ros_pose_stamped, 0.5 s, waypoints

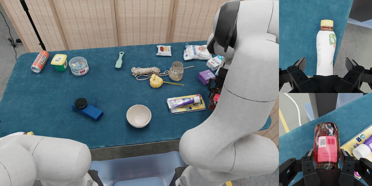R 370 -412 78, -51 26 -82, 45 89 0, 52. L 198 565 138, 0 -4 -100, -95 -32 1, 85. Camera -200 0 871, 62 -3 -79, -4 -100 0
right_pose: {position: {x: 0.3705, y: -0.4117, z: 0.0784}, orientation: {x: -0.223, y: -0.927, z: -0.069, w: 0.293}}
right_gripper: {position: 0.0522}
left_pose: {position: {x: 0.1977, y: 0.5654, z: 0.1380}, orientation: {x: 0.812, y: -0.583, z: 0.012, w: 0.015}}
left_gripper: {position: 0.0845}

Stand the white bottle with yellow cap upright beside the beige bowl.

right_gripper: {position: 0.0124}
left_pose: {position: {x: 0.1980, y: 0.5810, z: 0.1299}, orientation: {x: 0.790, y: -0.613, z: 0.004, w: 0.002}}
left_gripper: {position: 0.0850}
